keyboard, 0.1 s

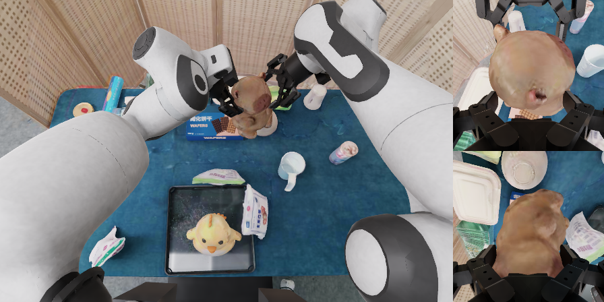R 130 634 422, -54 84 -9, 21 3 -98, 85. L 36 622 399, 56 81 17, 23 4 -97, 85. Camera 873, 1 94 35, 100 -1 0

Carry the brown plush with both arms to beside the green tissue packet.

R> d13 w1 e1 L> d12 w1 e1 x1
